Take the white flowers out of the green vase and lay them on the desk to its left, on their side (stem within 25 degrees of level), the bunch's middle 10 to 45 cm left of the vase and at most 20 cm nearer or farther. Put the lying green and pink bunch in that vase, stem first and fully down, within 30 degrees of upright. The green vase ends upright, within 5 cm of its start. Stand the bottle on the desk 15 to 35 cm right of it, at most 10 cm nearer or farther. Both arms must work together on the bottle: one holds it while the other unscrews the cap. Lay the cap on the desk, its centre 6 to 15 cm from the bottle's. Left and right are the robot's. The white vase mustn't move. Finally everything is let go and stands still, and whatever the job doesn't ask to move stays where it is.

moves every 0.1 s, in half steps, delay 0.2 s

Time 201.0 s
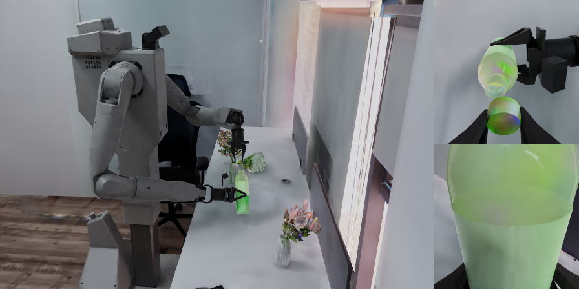C520 R532709657600506504507450414059e380675618 L524674679501587451400505505029e467653795

R485502512506486503490 L465518544511518495490
R480508520509478505490 L457524545513522494490
R480504518507478505490 L456522539513522494490e485494530
R480506514507480505490 L463518543511520493490e483494530
R476506523509476507490 L461520545513522492490
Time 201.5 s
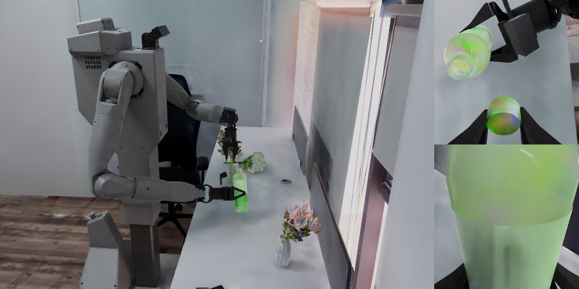C520 R530710662598509520522456413059e380673613 L512680689496592462404507526029e466648805

R478506521507478505490 L460520539512520497490
R480506518507478505490 L461522545513520494490
R478506521509476507490 L459520545513522490490e482488534
R482504516509480505490 L466512538511520493490e483492528
R486500516509480505490 L462526539511520495490
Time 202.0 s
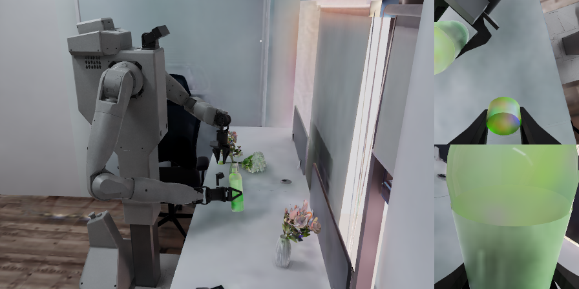C520 R524712668591513540542465416059e379671607 L502685698496596471411509544029e463645813

R483502524509476507490 L454538542513524494490
R486502516507478505490 L460534537512520497490
R487504510506480503490 L469540530512518497490
R484508516509478505490 L476556523511522495490
R484508516507480505490 L480558520511520495490
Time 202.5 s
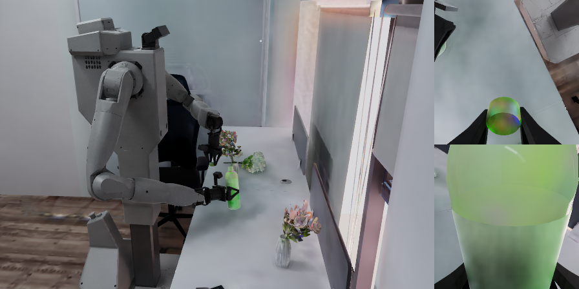C520 R520711674581513557559474423059e382669602 L493692706495598481420507560029e460643818

R486506516507482505490 L485562512510516497490
R484506516507480507490 L496568504509516495490
R484504518509478505490 L498574500509516495490
R488502516509478505490 L495576495508516497490
R488504516509478505490 L499574492507514495490
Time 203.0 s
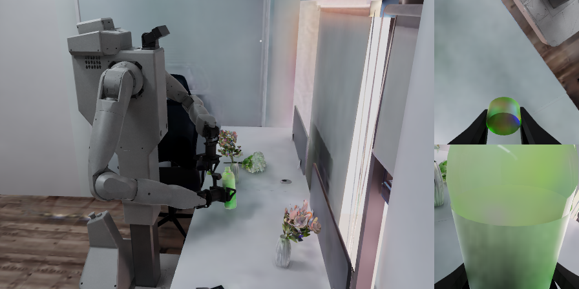C520 R515713680567513573574483435059e385668600 L489708709497600491432504573029e459644817

R487506514507480505490 L501576494507512495490
R486506516509480505490e519504504 L499576494508514497490
R484506518509478507490 L499576494508514499490
R486506518509480507490 L501568494508512497490
R495502511504488504490 L502540496504506498490
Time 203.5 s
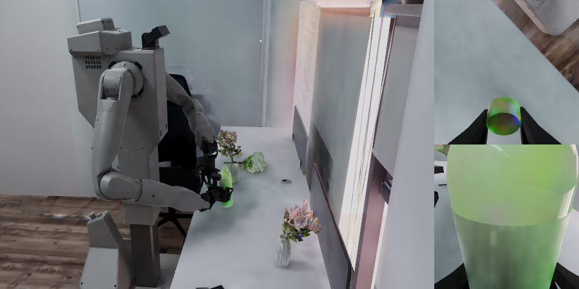C520 R510714684551510586586491450059e390667599 L489727708499600498441501581029e459649811

R493500513506486503490 L500532496
R486502520509482505490 L500532498500502500490
R490502519508482503490 L500534502502502500490
R494510515506488503490 L500530504
R495514511504492504490 L498524500
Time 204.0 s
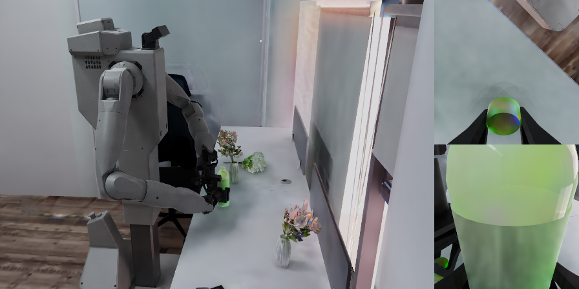C520 R507715688537507593593497463059e394668599 L490736707500600500444500583029e459652807

R497516506502494502490 L500520500
R497512506502496502490 L500514502
R500510502 L500508502
R500512502 L498504500
R500516502
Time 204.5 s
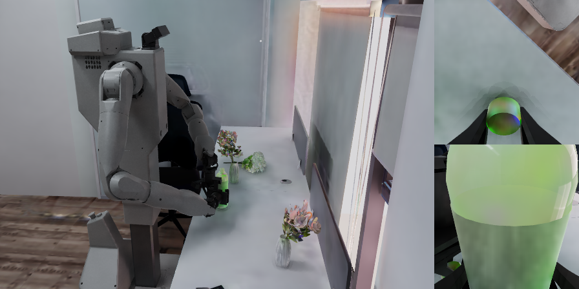C520 R506719689532506594595500468059e397669601 L489739707500600500444500583029e458653806

R500512502
R500506502
hold
hold
hold
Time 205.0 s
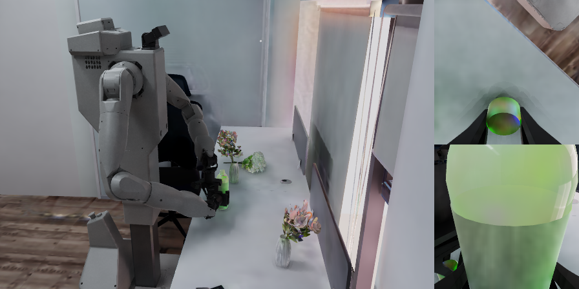C520 R506720689532506594595500468059e398669602 L489739707500600500444500583029e458653806

R498502502502500500526 L500500500500500500523
R498502502500500500526 L502500502500500500523
R500502500500500500523 L502500500500500500521
R500502500500500500506 L500500502500500500505
hold
hold
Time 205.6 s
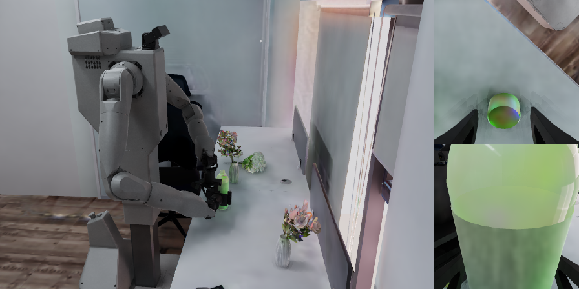C520 R506720690532505595595500468083e398669602 L489740707500600500444500583050e458653806

hold
R494498481 L500480500
R487496461 L500460500
R477496440 L498436500
R473498423 L501428508
R474500431 L503436512
R476500446 L504446514
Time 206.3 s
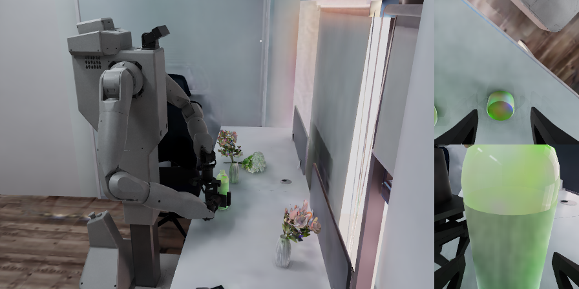C520 R504719681532504595595500468083e396667598 L486731707499600500446499584050e458651808

R479498458 L498456514
R482496466 L494464515
R483498472 L495468513
R485498478 L499472508
R490500481 L503480506
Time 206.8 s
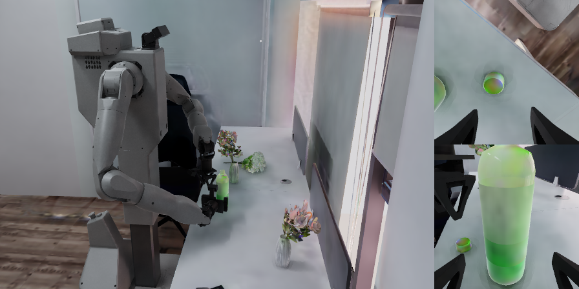C520 R500719671532505595595500468083e392663592 L485721710499600500446500584050e459647813

R492500483 L503484506
R492498485 L501484506
R490500483 L501482506
R490500483 L503480506
R490498485 L503482506
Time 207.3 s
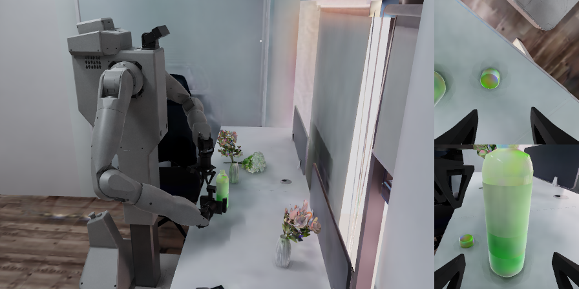C520 R499718668532505595595500468083e391662590 L484718711499600500446500584050e459646815

R493498491 L503488506
R493498495 L504494502
R496500498 L504496502
R496500498 L504496502
R496500498 L504496500
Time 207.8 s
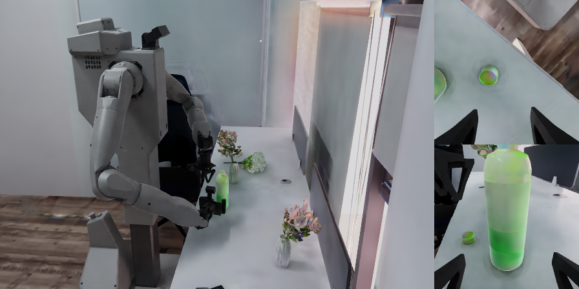C520 R498718666532505595595500468083e390661589 L484716711499600500446500584050e459645816

L504496500
hold
hold
hold
hold
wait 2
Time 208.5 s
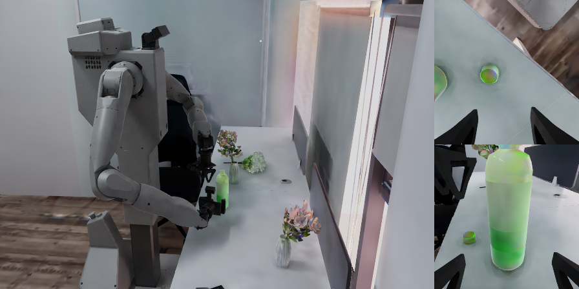C520 R498718666532505595595500468083e390661589 L484716711500600500446500584050e460645816

hold
hold
hold
hold
hold
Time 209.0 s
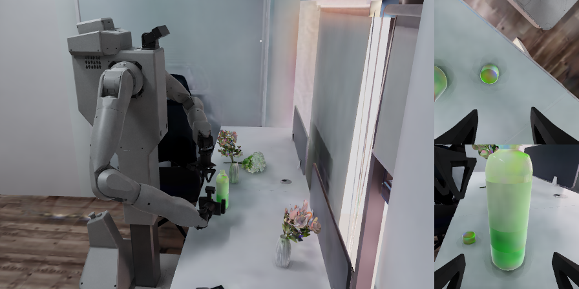C520 R498718666532505595595500468083e390661589 L484716711500600500446500584050e460645816

hold
hold
hold
hold
hold
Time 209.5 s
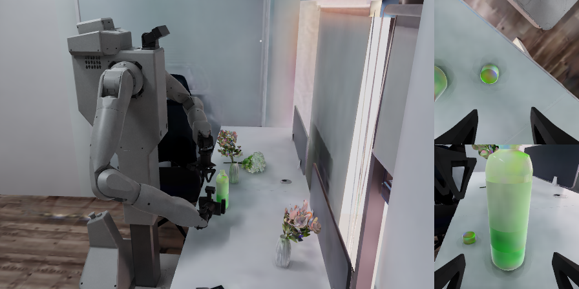C520 R498718666532505595595500468083e390661589 L484716711500600500446500584050e460645816

done
